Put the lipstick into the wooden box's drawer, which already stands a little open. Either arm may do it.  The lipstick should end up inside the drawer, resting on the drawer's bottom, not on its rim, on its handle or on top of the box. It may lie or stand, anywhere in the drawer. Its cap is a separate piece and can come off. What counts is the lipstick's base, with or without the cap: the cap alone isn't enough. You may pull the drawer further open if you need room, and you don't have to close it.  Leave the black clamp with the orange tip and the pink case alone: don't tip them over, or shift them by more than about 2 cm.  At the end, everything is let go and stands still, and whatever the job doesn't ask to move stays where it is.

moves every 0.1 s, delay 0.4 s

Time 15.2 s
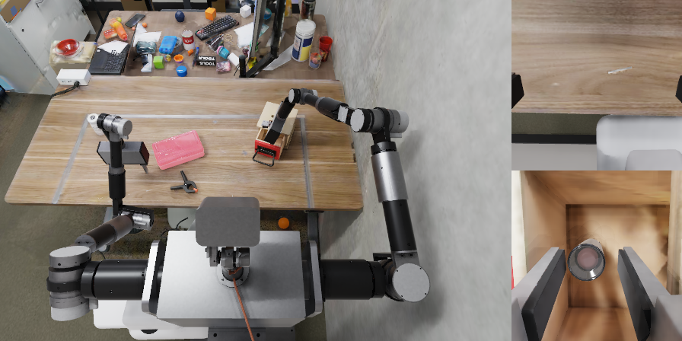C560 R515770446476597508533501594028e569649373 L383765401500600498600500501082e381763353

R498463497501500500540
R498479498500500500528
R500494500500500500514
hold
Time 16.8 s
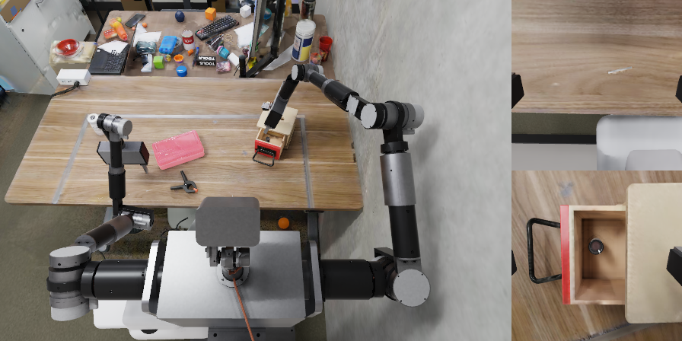C560 R514744445475597509533500594082e570636365 L383765401500600498600500501082e381763353

hold
hold
hold
hold
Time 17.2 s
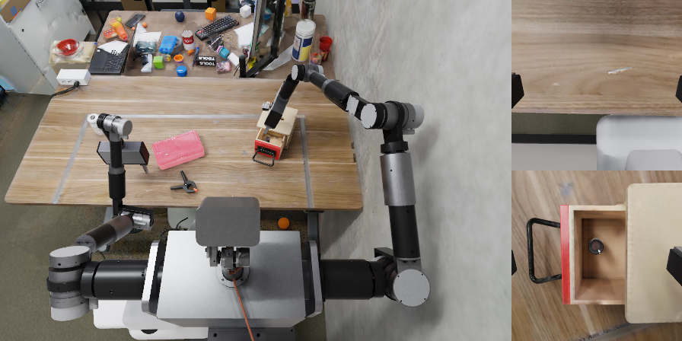C560 R514744445475597509533500594082e570636365 L383765401500600498600500501082e381763353

done
